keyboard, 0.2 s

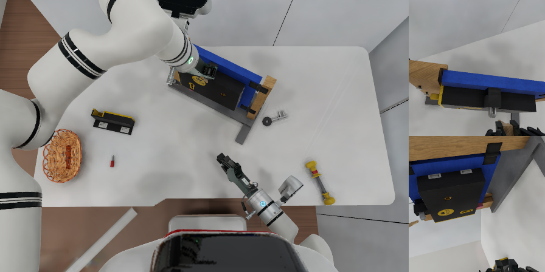R 58 744 126, -62 21 76, 0 96 -26, 12. L 1 561 303, 26 93 25, 92 -16 -35, 13. Camera 872, 1 97 25, 100 -1 0

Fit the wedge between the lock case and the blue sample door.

L> d1 r15 w14 e5 j6 x13
